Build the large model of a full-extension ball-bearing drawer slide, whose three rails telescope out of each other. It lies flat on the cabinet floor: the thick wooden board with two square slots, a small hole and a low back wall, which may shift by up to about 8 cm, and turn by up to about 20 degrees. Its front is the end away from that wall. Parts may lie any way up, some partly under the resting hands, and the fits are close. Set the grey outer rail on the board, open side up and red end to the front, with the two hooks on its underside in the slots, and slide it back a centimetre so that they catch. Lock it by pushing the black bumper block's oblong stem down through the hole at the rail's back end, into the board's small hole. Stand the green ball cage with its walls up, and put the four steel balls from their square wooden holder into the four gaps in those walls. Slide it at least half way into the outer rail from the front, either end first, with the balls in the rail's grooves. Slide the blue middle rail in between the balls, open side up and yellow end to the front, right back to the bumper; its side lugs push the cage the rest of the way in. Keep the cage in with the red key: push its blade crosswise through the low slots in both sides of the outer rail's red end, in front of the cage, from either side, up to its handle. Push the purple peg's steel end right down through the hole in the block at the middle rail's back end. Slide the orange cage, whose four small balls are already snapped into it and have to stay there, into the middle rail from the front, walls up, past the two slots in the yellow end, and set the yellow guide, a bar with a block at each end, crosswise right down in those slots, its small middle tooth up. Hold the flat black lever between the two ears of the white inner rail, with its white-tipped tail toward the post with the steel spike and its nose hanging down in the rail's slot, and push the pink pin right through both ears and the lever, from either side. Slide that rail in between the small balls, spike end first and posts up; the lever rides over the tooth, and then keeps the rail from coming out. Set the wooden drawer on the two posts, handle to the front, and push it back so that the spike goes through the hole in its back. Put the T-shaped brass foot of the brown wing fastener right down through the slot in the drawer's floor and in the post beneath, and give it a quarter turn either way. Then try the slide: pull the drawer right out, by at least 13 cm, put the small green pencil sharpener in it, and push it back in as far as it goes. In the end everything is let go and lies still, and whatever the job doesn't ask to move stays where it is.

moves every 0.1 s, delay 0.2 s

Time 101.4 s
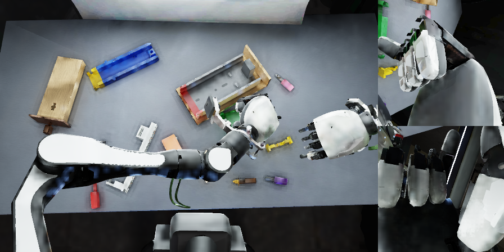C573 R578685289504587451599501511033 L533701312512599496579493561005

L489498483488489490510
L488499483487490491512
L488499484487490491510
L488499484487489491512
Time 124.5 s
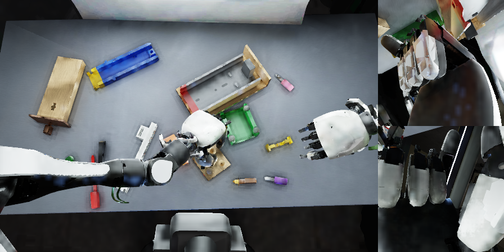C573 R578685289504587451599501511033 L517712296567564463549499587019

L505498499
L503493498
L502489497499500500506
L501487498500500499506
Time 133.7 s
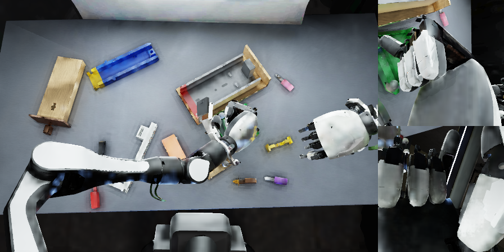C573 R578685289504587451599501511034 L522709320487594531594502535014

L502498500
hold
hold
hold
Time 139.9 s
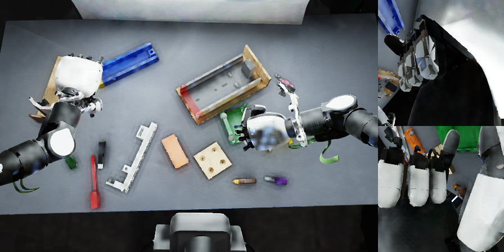C573 R542705315494598517595501531031 L438686330544588518509476597032

L491500501499497498500
L490499501499497499500
L491499501499497498500
L492499501
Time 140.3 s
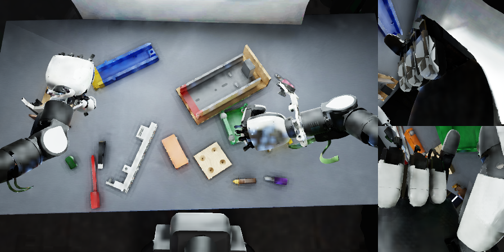C573 R542705315494598517595501531031 L435686331545587519504477597032

L494500500
L497500500
hold
hold
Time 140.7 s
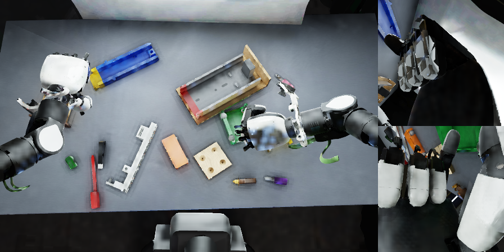C573 R542705315494598517595501531031 L432685331546587519501478597032

hold
R499506500
R499512500500499499500
R499511499
R498509499
R498509499
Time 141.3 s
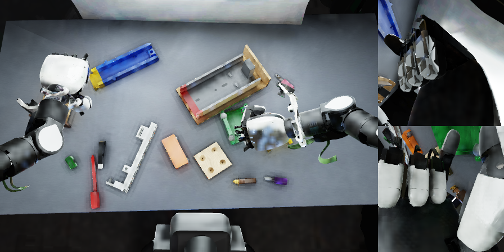C573 R542707316494598517595500531031 L432685331546587519501478597032

R499509499
R499509499
R499508499
R499508499
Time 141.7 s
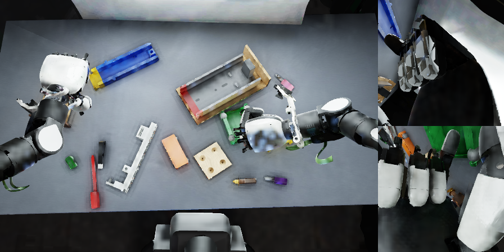C573 R542711316495598517595499532031 L432685331546587519501478597032

R499506499
R499504499499500500471
R499501500499500500471
R499500500500500500485
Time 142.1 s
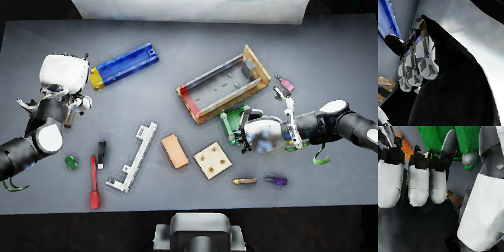C573 R542713316495598517595499532024 L432685331546587519501478597032

R499500500500500500494
R499500499500499500494
R499500499500499500494
hold
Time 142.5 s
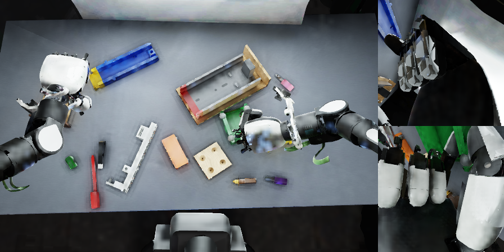C573 R542713316495598517595499532009 L432685331546587519501478597033

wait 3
R500495499
R501490498
R502486498
R504483499
R506474501
R507467501
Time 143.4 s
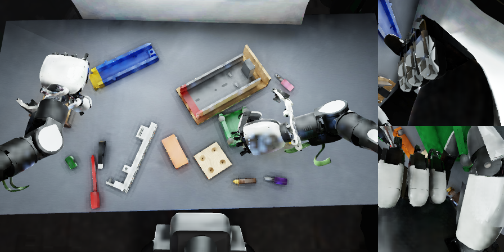C573 R541712313495599515594500533009 L432685331546587519501478597033

R497457509503504502494
R489450516505507503494
R477450524506510504494
R471455528506512505494
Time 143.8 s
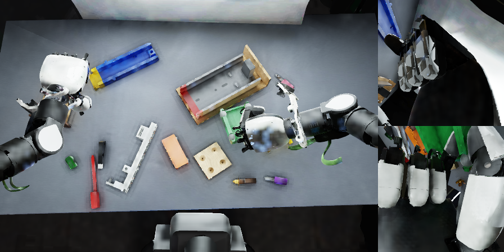C573 R540700314495599515595500530009 L432685331546587519501478597033

R470465527506512505494
R472473523505511505494
R472478520504510504494
R480486511502506503494
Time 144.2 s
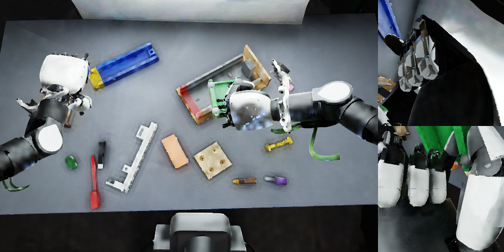C573 R530685324493597522599504514009 L432685331546587519501478597033

R478486511502506503494
R474485514501510504494
R470481519503512504494
R465482516502513505494
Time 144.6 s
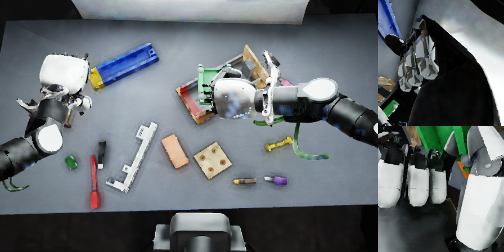C573 R522680329492597525600508503009 L432685331546587519501478597033

R462484513501514505494
R469488509500511504494
R468491506500512504494
R465493506499516504494
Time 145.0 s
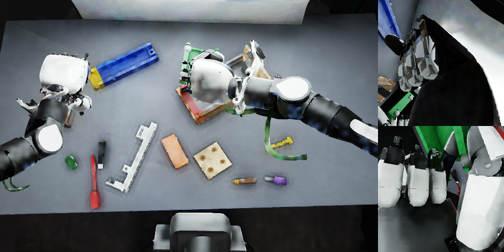C573 R511674336492596528598513483009 L432685331546587519501478597033

R464497501496519504494
R462499495496518504494
R464498492501515500494
R467498487499516499494
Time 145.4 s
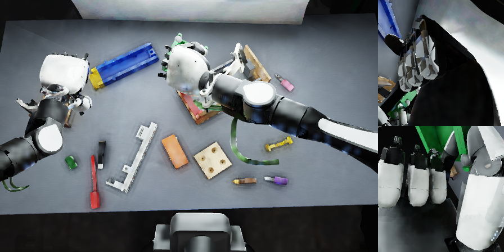C573 R501673338493597523589517458009 L432685331546587519501478597033

R472502479496518499494
R474505474495518499494
R478510470495516497494
R481514467496514496494
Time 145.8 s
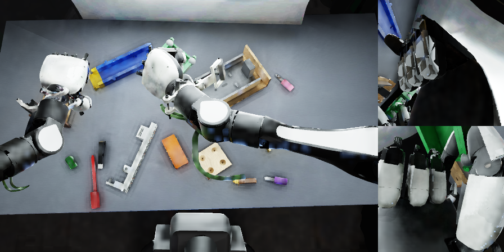C573 R491675333500598520576514436009 L432685331546587519501478597033

R486511475497510497495
R491516477498508496495
R495520477498509496495
R498524476498510495495
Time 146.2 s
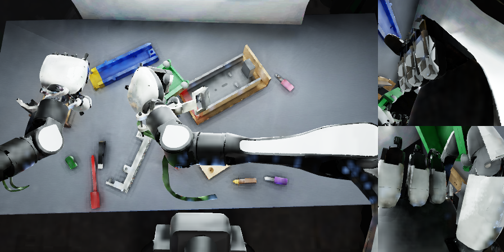C573 R485681322506599513564506423009 L432685331546587519501478597033

R499528480499508495495
R497529486500504496495
R498526491501503497495
R500519495501503498495
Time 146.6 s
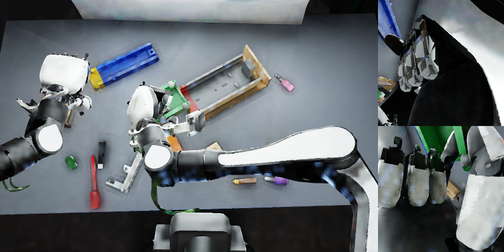C573 R485691313513599507554499416009 L432685331546587519501478597033

R501514500
R502511504
R503510506
R503508505
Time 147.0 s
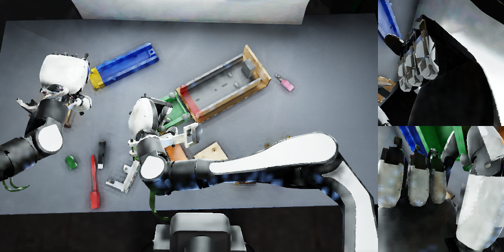C573 R485700310515599506551497414009 L432685331546587519501478597033

R502506505
R501504504
R501504504
R501503505
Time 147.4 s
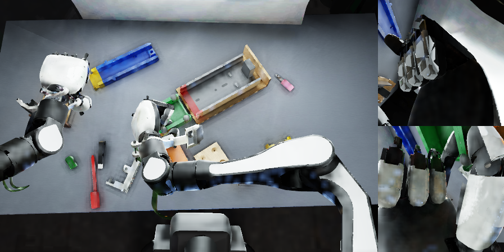C573 R485705310515599506551497414009 L432685331546587519501478597033

R503501505
R505498506
R504497506
R503497506
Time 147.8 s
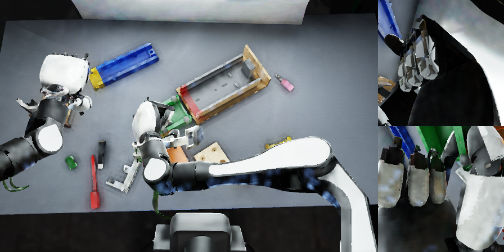C573 R486707310515599506551497414009 L432685331546587519501478597033

R503496505
R503496505
R504496506
R503497504
R502498503
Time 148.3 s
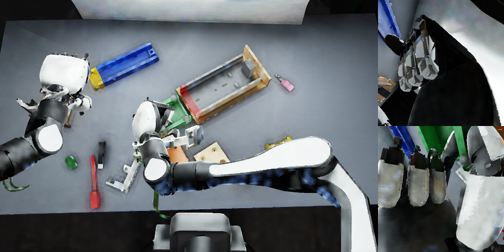C573 R486706311515599506552498414009 L432685331546587519501478597033

hold
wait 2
R501499502501499500495
R503499504
R503500503
